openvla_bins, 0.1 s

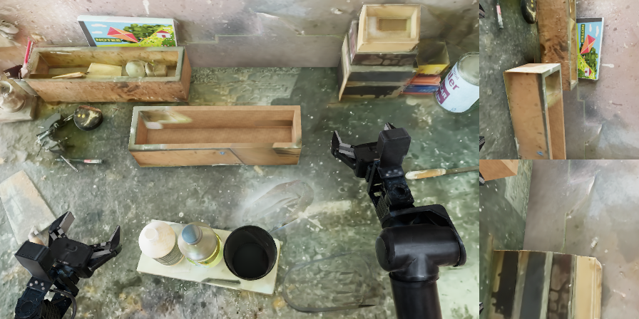R 264 -73 853, -12 -76 64, 99 -15 1, 107. L -293 118 798, 29 -75 60, 96 23 -18, 107. Camera 891, -4 -39 -92

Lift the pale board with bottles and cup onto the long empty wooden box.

129 135 126 127 126 126 255 130 130 128 128 130 131 255
